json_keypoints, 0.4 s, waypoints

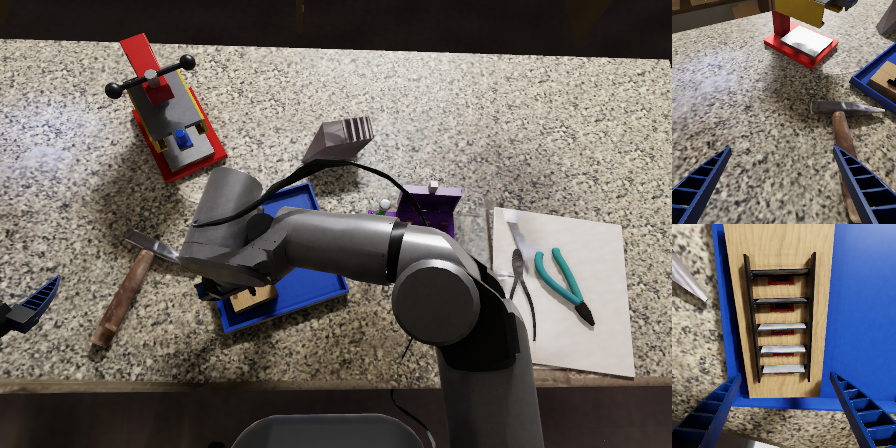R 333 88 49, 1 0 -100, 40 -92 0, 91. L 336 426 130, 75 -29 -60, -35 -94 1, 102. Camera 156 -12 848, 34 -6 -94, -1 -100 6
{"right": {"points": [332.7, 87.6, 168.8, 311.2, 138.9, 48.9, 355.5, 37.1, 48.8]}, "left": {"points": [246.4, 460.5, 201.7, 314.6, 368.9, 130.3, 357.9, 483.2, 129.7]}}

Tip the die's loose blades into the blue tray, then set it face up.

{"right": {"points": [332.4, 87.8, 145.2, 310.5, 139.3, 25.2, 355.5, 36.8, 25.2]}}
